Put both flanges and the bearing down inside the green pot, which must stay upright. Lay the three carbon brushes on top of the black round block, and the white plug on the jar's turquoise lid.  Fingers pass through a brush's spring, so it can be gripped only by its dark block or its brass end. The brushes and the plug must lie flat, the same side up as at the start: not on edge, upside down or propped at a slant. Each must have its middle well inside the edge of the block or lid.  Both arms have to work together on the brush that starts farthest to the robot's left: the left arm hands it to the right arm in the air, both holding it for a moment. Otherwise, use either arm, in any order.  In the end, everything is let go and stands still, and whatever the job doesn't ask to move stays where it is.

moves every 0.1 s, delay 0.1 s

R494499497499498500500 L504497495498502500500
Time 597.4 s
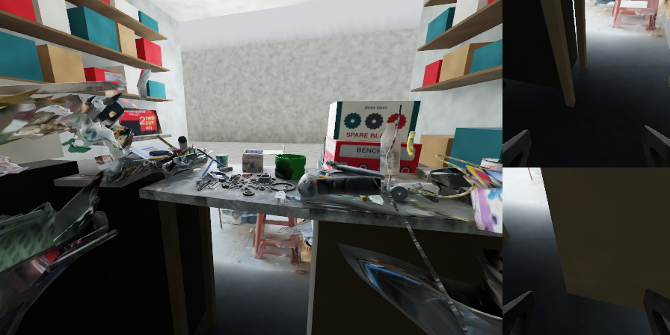C513 R577661330501536593600500499089e569650171 L450664328497538592600504502089e458649169 E500513

R487496494499497500500 L509495489497504499500
R476494489497494499500 L514490482496506499500
R469492485496492499500e513494489 L517489477494507500500
R467491484496491499500e516494489 L517490479494506500500
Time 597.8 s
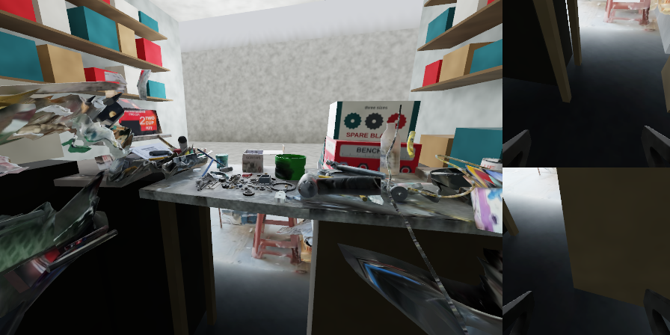C513 R568660327493540591600501507089e572649168 L454660323503544590600504495089e455647166 E500513

R469491483496491498500 L513492483495505499500
R471492484496492498500 L511494486496505499500
R470491484497491499500 L511494487497505499500
R470491484497491499500 L510494487497504500500
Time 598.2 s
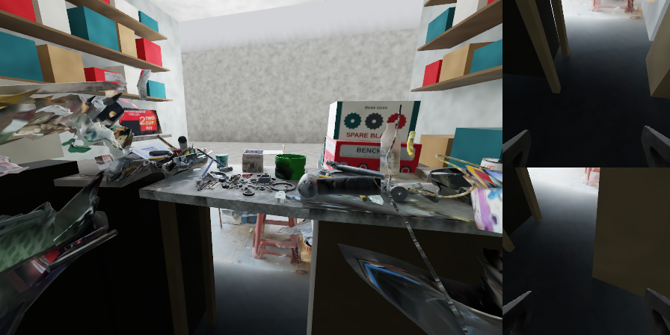C513 R555658320482545587598500520089e577647165 L459656317509548587599503488089e452645162 E500513

R474492487497493498500 L509496489497503500500
R474492487497493498500 L509496490497503499500
R474492487497493499500 L508497490497503499500
R481493491498495499500 L506498493498503500500e491497497
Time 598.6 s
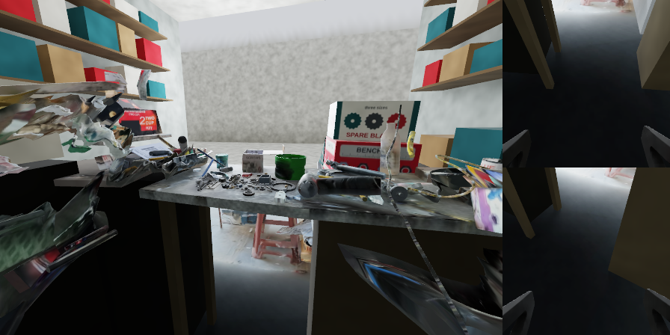C513 R544656314473550582595500531089e580646164 L462653313513552585599502484089e449643160 E500513

R486493493499496499500 L505499494498502500500e490497498
R486494494498496499500 L504499495498502500500
R486494494499496499500 L504499495
R491494497 L502500497
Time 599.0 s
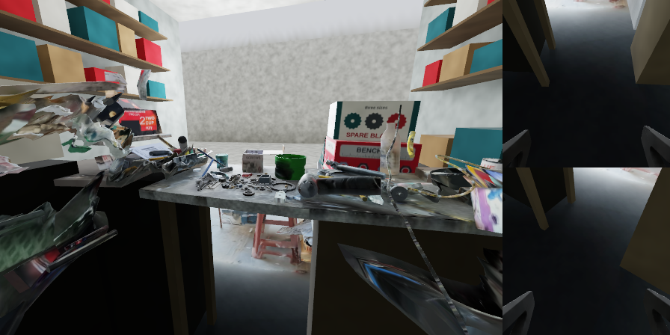C513 R537655311469553579593501536089e582646164 L464652311515553583598502481089e447642159 E500513

R494495498500498499500 L502501497498501499500
R494495498 L502501497
R493495498500498500500 L502500498
R493495498500498500500
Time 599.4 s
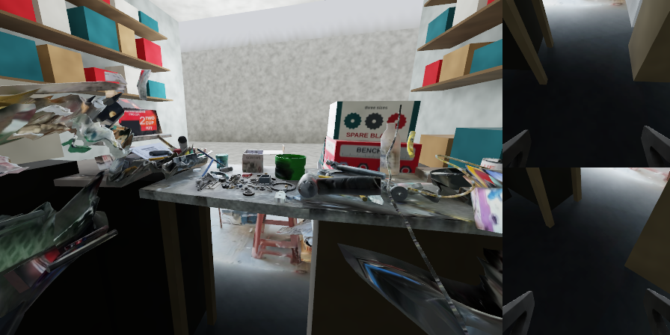C513 R535655309467554578592500539089e583646165 L464652310516554583598501480089e446642158 E500513

R496496499 L501502499
R496495499e495501501 L501502499
R495495499500499499500e494501501 Le493499500
R495496498 Le492499500
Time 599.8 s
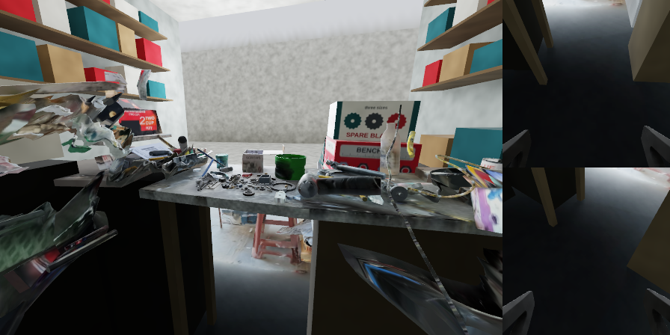C513 R533654308466555576591500541089e583646165 L465652310516554582598501480089e446642158 E500513

R497496500
R500496501
R500496501
R500496501
R500497501
R500497501
R500498501
R500498501
R500498501
R500498501
hold
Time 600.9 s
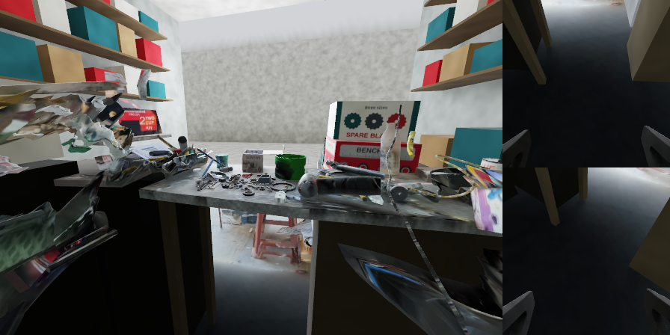C513 R532654308465555576591500542089e582646165 L465652309517554582598501480089e444641158 E500516

hold
E501708
E501708
E500665
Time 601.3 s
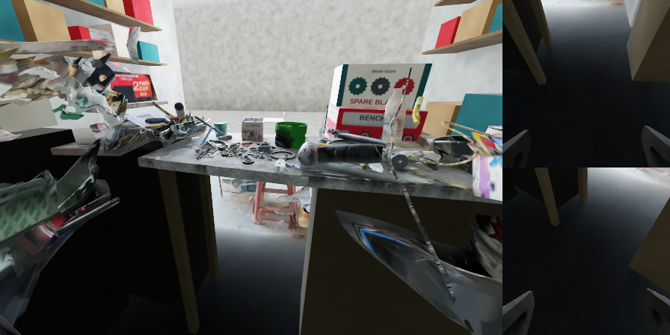C522 R533653303466555576591500541089e582645160 L466651305517554582598501479089e444641154 E500530

E500590
E500523
hold
hold
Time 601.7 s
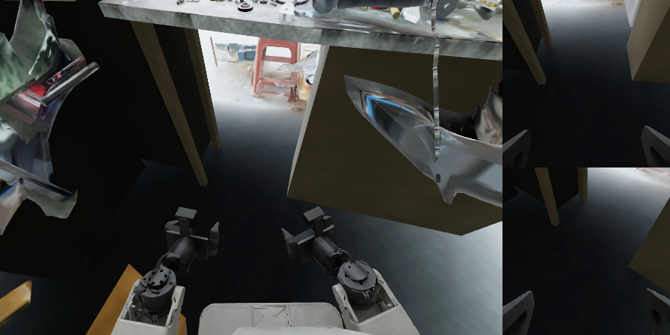C555 R531645302465555576591500542089e582637159 L464643303516554582598501480089e444632151 E500555

R500493500e500493500 L500493500e499493501
R500486500e499486500 L500486500e499486501
R500479500e499481500 L500479500e500481501
R500478500e500479500 L500478500e500479501
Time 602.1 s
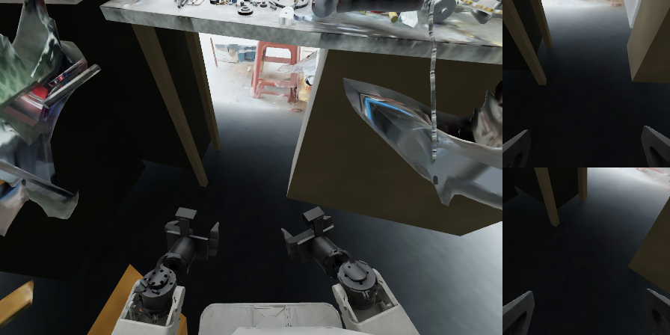C554 R531641307465555576591500542089e582634164 L464640308516554583598501481089e444629156 E500555

R500478500e500478500 L500477500e500478501
R500477500e500477500 L500476500e500478501
R500477500e500477500 L501476500e500477501
R500477500e501477500 L501476500e500477501
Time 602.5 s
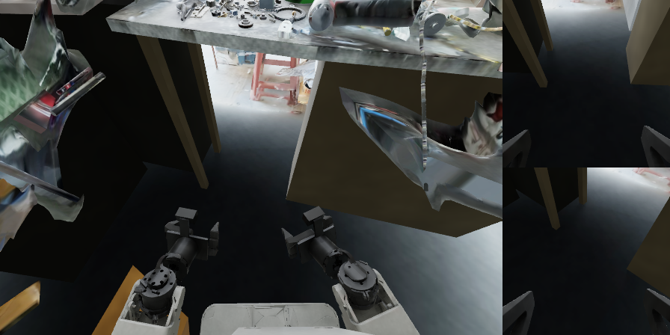C555 R530641303464555576590500543089e581634160 L463640303515554583598501481089e444629151 E500555

R501477500e500477500 L500477500e500477501
R500477500e500477500 L500477500e500477501
R501478500e500477500 L500477500e500477501
R501478500e501477500 L500476500e500477501
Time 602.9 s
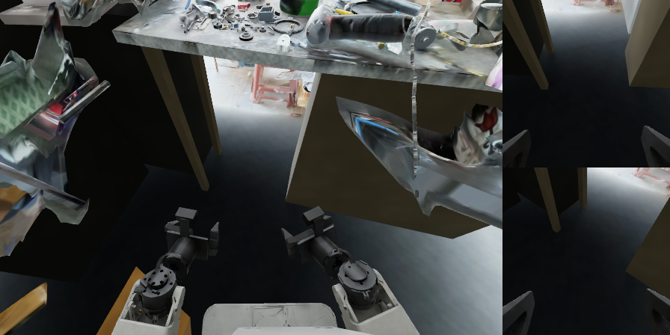C556 R531642302465555576591500542089e582635159 L464641302516554583598501481089e445630151 E500555

R501478500e500477500 L501477500e500477501
R500478500e500477500 L501477500e500477501
R500478500e500477500 L500476500e500477501
R501478500e500477500 L500477500e500477501
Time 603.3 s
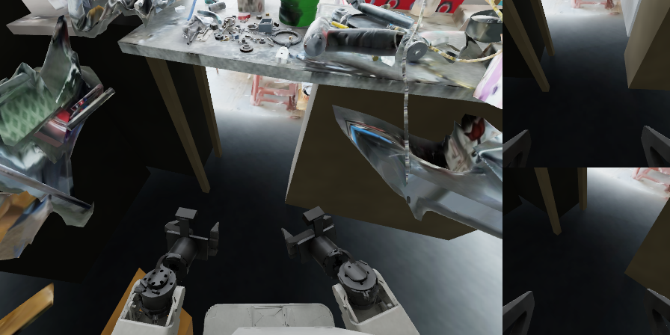C555 R530638302465555576591500542089e580631159 L463637303516554582598501480089e443626152 E500555

R501477500e500477500 L500477500e500477501
R501478500e500477500 L500477500e500478501
R500478500e500477500 L500477500e500477501
R500477500e500477500 L501477500e500477501
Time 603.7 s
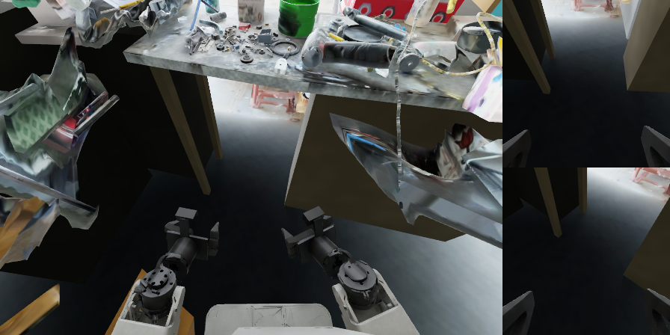C555 R532643302465555576591500542089e583636159 L465642303516554583598501481089e446631151 E500555

R500477500e500477500 L501476500e500477501
R500478500e501477500 L500476500e500477501
R500478500e501477500 L500477500e500477501
R500477500e500477500 L500477500e500477501
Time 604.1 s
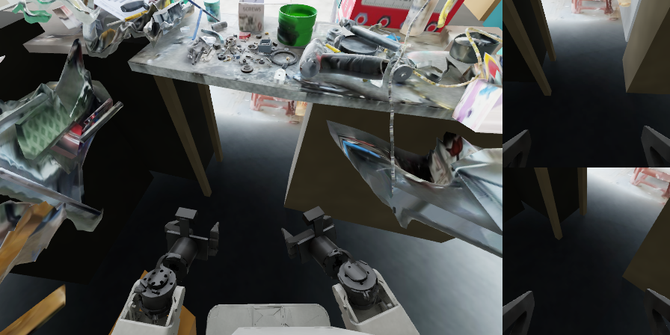C556 R530644304464555576590500543089e582637162 L463643304515554583598501481089e445632153 E500555

R500477500e500477500 L500477500e500478501
R500477500e500477500 L500477500e500478501
R500478500e500477500 L501477500e500477501
R501478500e500477500 L501477500e500477501
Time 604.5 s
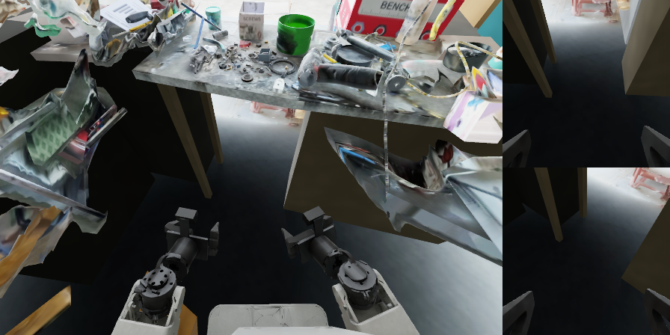C555 R528641301465555576591500541089e577634158 L461640303517554582598501480089e440629152 E500555

R501477500e500477500 L500476500e500477501
R500478500e500477500 L500477500e500477501
R500478500e500477500 L500477500e500477501
R500477500e500477500 L500476500e500477501
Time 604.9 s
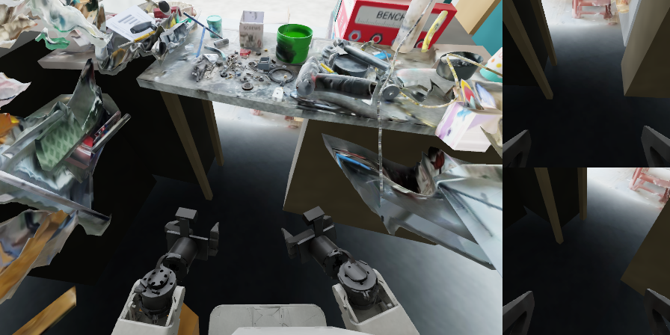C555 R531643303465555576591500542089e581636160 L464642304516554582598501480089e444631152 E500555

R500477500e500477500 L500476500e500477501
R501478500e500477500 L500477500e500477501
R501478500e500477500 L500477500e500477501
R500478500e500477500 L500477500e500477501
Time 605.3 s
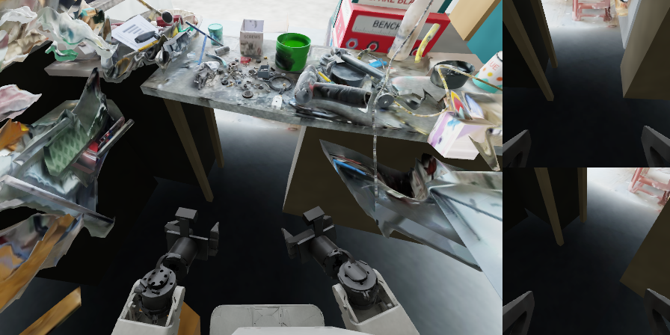C556 R531645301465555576591500542089e581638158 L464644302516554582598501480089e444633151 E500555

R500477500e500477500 L500477500e500477501
R500477500e500477500 L501477500e500477501
R500478500e500477500 L500477500e500477501
R500477500e500477500 L500477500e500477501
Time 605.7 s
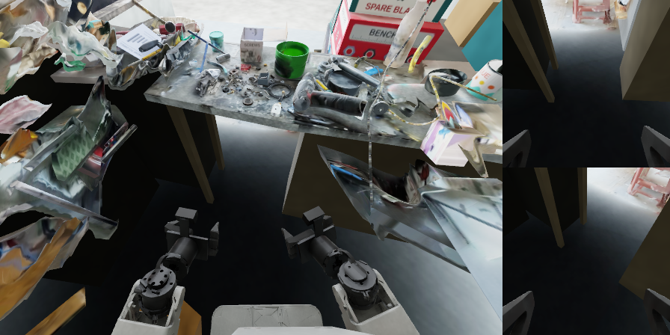C555 R530641304465555576591500542089e581634161 L463640305516554582598501481089e444629153 E500555

R501477500e500477500 L500477500e500477501
R501478500e500477500 L500477500e500477501
R500478500e500477500 L500477500e500477501
R500477500e500477500 L500477501e500477501
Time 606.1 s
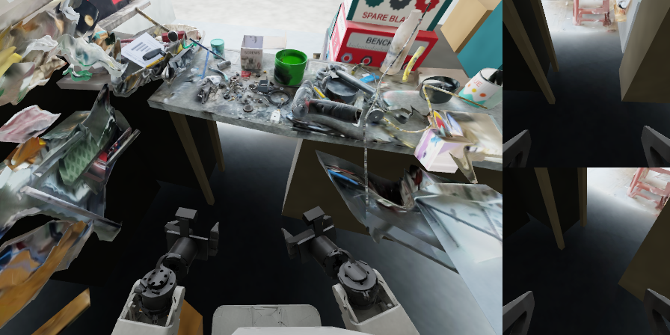C555 R532646302465555576591500542089e583639160 L465645303516554582598501481089e446634152 E500555

R500477500e500477500 L500477500e500477501
R500477500e501477500 L500477500e500477500
R501478500e500477500 L500477500e500477500
R500478500e500477500 L500477500e500477501
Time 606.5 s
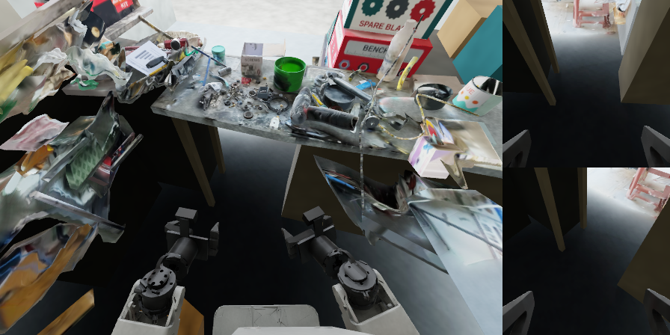C556 R532644303465555576591500542089e583637160 L464643303516554582598501481089e445632152 E500555

R500478500e500477500 L500477500e500477501
R500478500e500477500 L500477500e500477501
R501477500e500477500 L500477500e500477501
R501477500e500477500 L500477500e500477501
